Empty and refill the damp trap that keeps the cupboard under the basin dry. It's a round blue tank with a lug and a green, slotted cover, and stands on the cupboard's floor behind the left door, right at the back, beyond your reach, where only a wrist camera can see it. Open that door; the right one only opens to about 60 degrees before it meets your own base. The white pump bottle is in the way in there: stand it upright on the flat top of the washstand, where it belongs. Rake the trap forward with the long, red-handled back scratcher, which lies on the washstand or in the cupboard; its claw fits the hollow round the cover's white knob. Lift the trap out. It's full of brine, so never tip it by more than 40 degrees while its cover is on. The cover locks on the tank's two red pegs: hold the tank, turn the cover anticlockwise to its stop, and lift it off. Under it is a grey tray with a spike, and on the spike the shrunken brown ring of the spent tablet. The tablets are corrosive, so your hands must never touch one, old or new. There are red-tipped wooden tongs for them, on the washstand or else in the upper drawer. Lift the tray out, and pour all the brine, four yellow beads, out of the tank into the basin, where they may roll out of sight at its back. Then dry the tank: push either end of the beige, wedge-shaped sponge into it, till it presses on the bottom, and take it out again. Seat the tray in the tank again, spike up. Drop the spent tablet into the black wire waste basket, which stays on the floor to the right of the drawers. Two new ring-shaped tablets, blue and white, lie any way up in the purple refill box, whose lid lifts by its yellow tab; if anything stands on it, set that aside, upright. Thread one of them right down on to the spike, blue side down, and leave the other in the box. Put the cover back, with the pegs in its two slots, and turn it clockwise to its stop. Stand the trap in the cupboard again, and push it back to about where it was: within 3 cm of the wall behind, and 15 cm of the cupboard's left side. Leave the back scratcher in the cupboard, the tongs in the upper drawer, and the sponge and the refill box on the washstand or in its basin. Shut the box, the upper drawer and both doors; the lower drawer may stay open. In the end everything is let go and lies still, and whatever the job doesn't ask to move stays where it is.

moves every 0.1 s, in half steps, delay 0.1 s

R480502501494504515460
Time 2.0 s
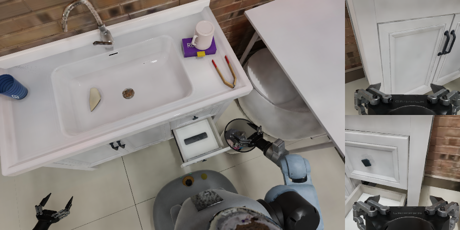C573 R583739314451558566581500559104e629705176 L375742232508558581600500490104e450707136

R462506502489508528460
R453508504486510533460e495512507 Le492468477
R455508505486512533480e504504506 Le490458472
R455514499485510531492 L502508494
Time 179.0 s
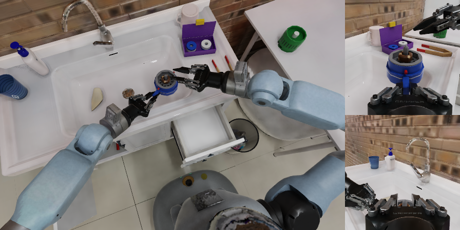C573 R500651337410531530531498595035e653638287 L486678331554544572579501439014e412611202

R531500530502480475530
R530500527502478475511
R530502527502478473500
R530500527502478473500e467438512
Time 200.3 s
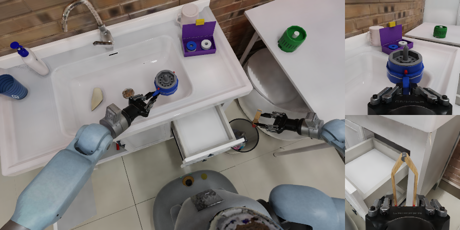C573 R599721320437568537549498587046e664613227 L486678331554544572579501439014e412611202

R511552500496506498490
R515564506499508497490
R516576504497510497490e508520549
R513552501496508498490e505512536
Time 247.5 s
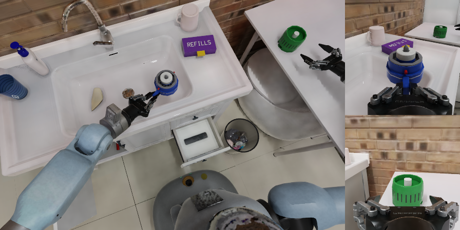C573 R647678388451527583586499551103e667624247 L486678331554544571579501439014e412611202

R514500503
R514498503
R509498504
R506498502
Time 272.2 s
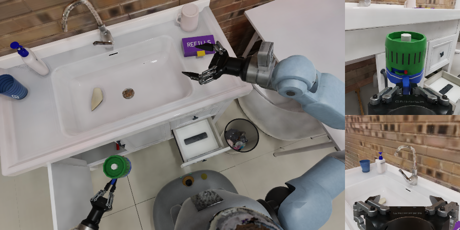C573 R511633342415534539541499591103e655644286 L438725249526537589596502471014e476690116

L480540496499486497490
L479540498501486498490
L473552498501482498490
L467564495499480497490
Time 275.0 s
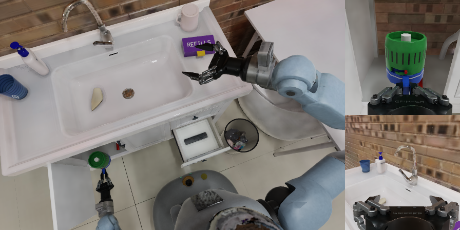C573 R511633342415534539541499591103e655644286 L401795261468540586594502534014e480723141

L482530534
L482532534503496499490e475518535
L477544540500496500490e470522546
L474550548500496500490
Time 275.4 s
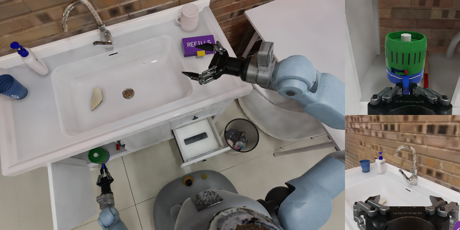C573 R511633342415534539541499591103e655644286 L397804268465540585593502537014e477728150

L482532534
L480534533500496500490
L475544540500496500490
L473548551503494499490
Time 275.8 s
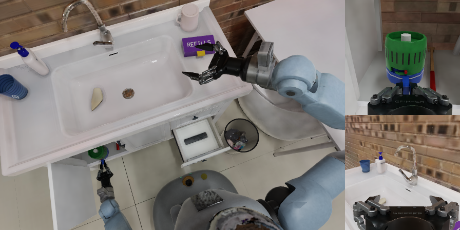C573 R511633342415534539541499591103e655644286 L392812275463540584592502540014e473733160

L482532534
L483534532500496500490
L475544540
L473548551500496500490
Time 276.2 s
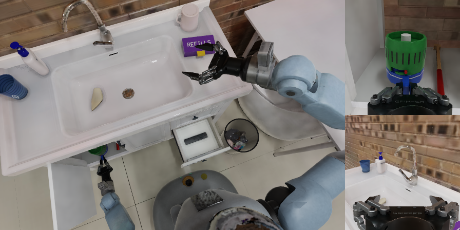C573 R511633342415534539541499591103e655644286 L388820282460540582590502543014e469736171

L481532536
L486530524501496498490
L486538524
L494532521
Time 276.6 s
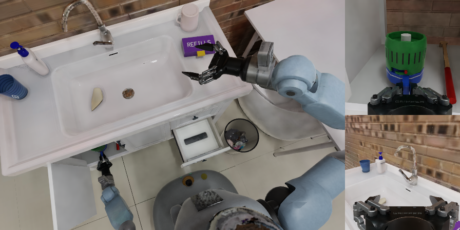C573 R511633342415534539541499591103e655644286 L384828288458540581589502545014e464737184

L498522510
L500512500500498500527
L501502503500500500527
L502498505500500500522
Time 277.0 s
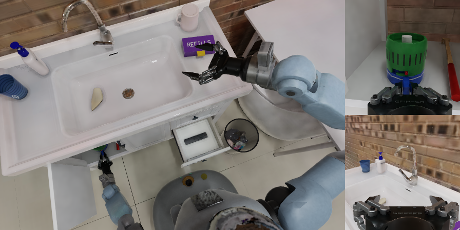C573 R511633342415534539541499591103e655644286 L383832290457540581589502546026e462737190

L503500503500500500506
L504502502
L504504502
L504502502
L511482483
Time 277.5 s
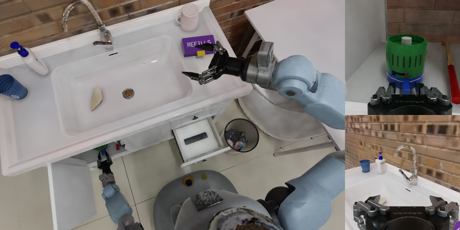C573 R511633342415534539541499591103e655644286 L383831290457539581589502546039e463737189

L521464465
L520446463
L515434478e519488417
L507452494e505490450
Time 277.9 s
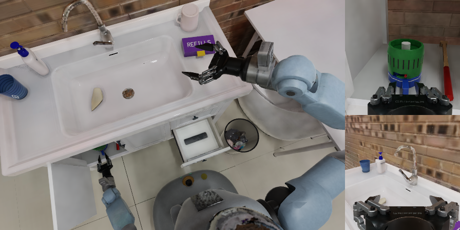C573 R511633342415534539541499591103e655644286 L385824284457540581588501547039e467737178

L508482501
L508502501
L504504500
L504504500
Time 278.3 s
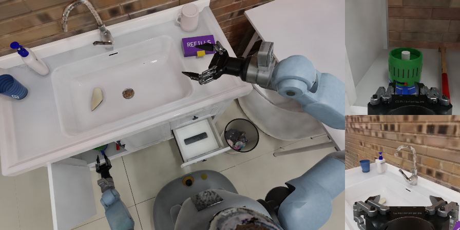C573 R511633342415534539541499591103e655644286 L386820284457539581589502546039e467736173

L504504500
L504504500
L504504500
L504504500
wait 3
L525504519494510498505
L549506538491520496505
L542498539494518500500
L539496537494518500500
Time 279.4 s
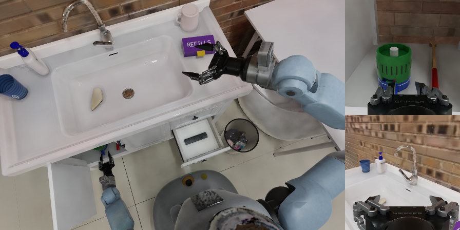C573 R511633342415534539541499591103e655644286 L392821288464544582592502539044e466736173

L544500540490518498500
L540496540492516499500
L524494527498510499500
L517498518498508499500
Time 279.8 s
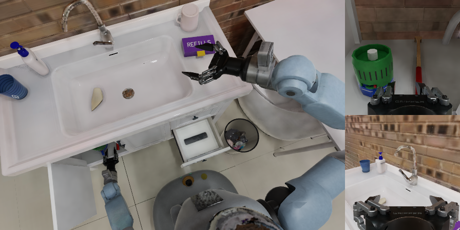C573 R511633342415534539541499591103e655644286 L400822295474549583596502528044e464736174

L518500518496510498500
L520500519496510498500
L513498516497506501500
L512498513497506501500
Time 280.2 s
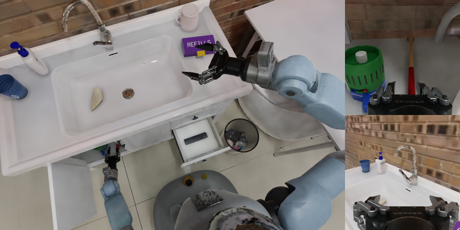C573 R511633342415534539541499591103e655644286 L404822298480551583597502523044e463736175

L510498513
L508496512498504499500
L509498510498504499500
L508496512498506499500
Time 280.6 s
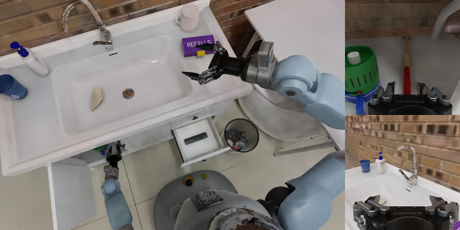C573 R511633342415534539541499591103e655644286 L406823300482553583598502520044e462736176

L504498510
L500496506
hold
hold
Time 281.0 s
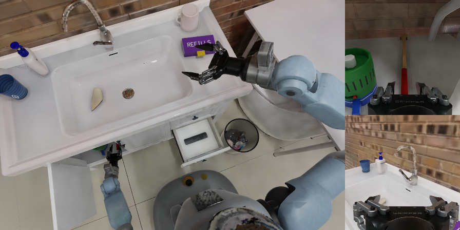C573 R511633342415534539541499591103e655644286 L407822301484553583598501518044e461736178

hold
L496526516
L493550527
L494556530
L495540517
L496528509
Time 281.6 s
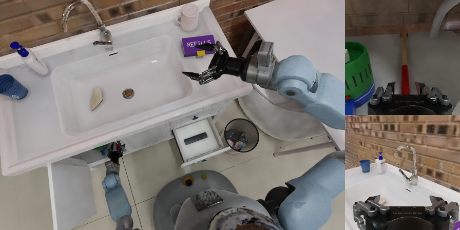C573 R511633342415534539541499591103e655644286 L406830306484553583598502518044e460736186

L496526509
L500518506500500500460
L499508502500500500460
L500502500500500500468
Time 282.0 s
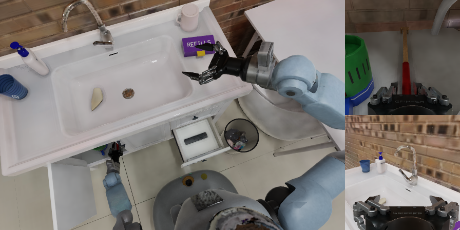C573 R511633342415534539541499591103e655644286 L406833307484553583598502518025e459737191

L500500500500500500483
L500500500500500500483
L500500500500500500483
L500486500
L500472500
L497460501
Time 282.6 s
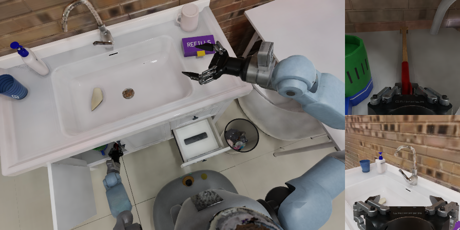C573 R511633342415534539541499591103e655644286 L406833307485554583598502517018e459737190

L492454503
L494468504
L494484504
L495494502
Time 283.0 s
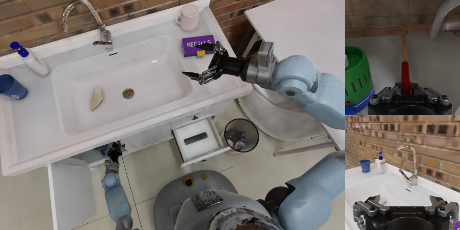C573 R511633342415534539541499591103e655644286 L406827307485554583599502517018e460736185

L495494502
L495494502
L495496502
L495496502
L496496500
L496496500
L495496502
L495494502
L495496502
L495496502
L495496502
L495496502
L495496502
L495496502
L497496501
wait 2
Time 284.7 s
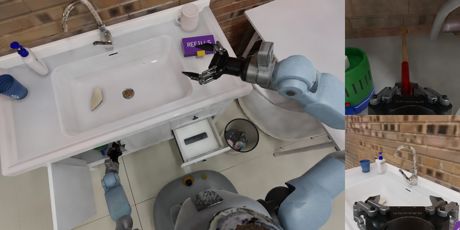C573 R511633342415534539541499591103e655644286 L406826307484553583598502518018e460736184

hold
L506498470
L511496442500498500490
L515500422
L512498449500498500490
L511496453
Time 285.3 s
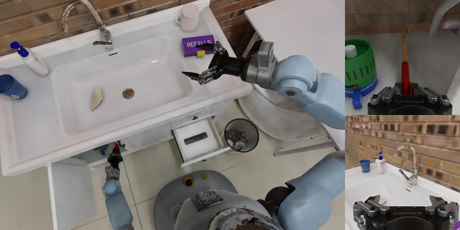C573 R511633342415534539541499591103e655644286 L408826297483554583598502519018e463735175

L513492443502498501490
L516498424500496500490
L512498449
L513496453
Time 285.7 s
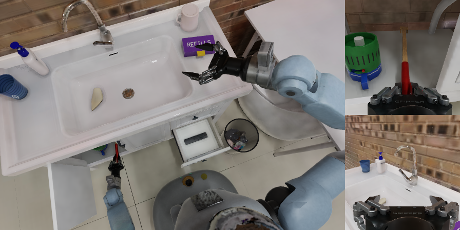C573 R511633342415534539541499591103e655644286 L410826285481553582598502521018e466733165

L512492444500498500490
L516498424
L512498449
L512496451500498500490e526488468
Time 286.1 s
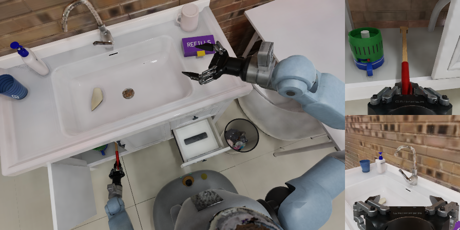C573 R511633342415534539541499591103e655644286 L413825274480554582597502522018e470730156

L513492443e531486461
L518498425500498500490
L512500449
L513498451500498500490
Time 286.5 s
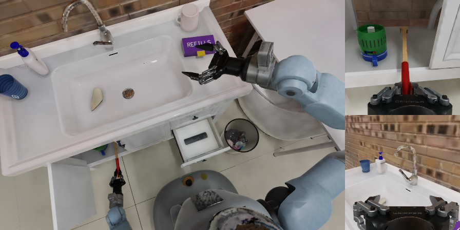C573 R511633342415534539541499591103e655644286 L415824262479553582597502524018e475727149

L515494441
L518500423500496500490
L514500450
L513498451
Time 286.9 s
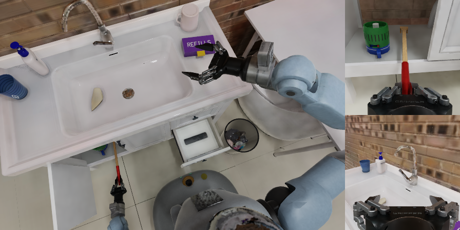C573 R511633342415534539541499591103e655644286 L417823250477553582597502526018e478723142

L513494443500498500490
L517500422498496499490
L515500448
L514500450500496500490
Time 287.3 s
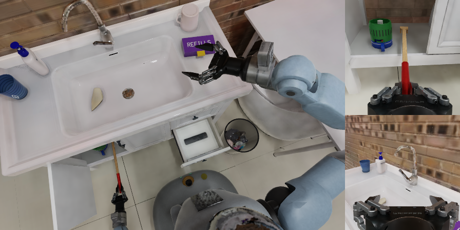C573 R511633342415534539541499591103e655644286 L420823239475553581596502528018e482719136

L513498441500494500490
L518504423498492499490e515468467
L512500449e504476476
L510502450499494497490
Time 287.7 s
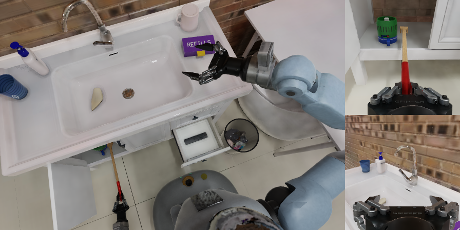C573 R511633342415534539541499591103e655644286 L422822227471553580595502532018e486714131

L501500440501486498490
L499504428500484500490
L482506465498486499490
L463504500498486499490
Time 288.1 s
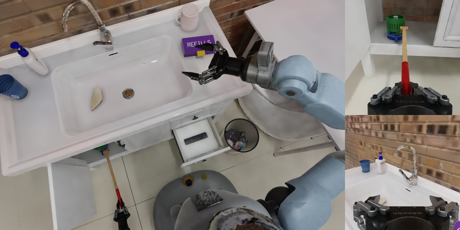C573 R511633342415534539541499591103e655644286 L421822217465553577592502540018e489711128

L467498528502492501490
L484496534e476506505
L487500531e471502503
L492502536
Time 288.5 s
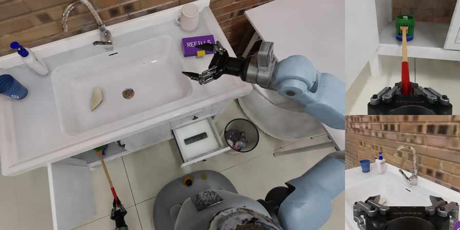C573 R511633342415534539541499591103e655644286 L415822220460553575589502545018e487713130

L485502548
L478500558
L472498562500504500490
L473498560
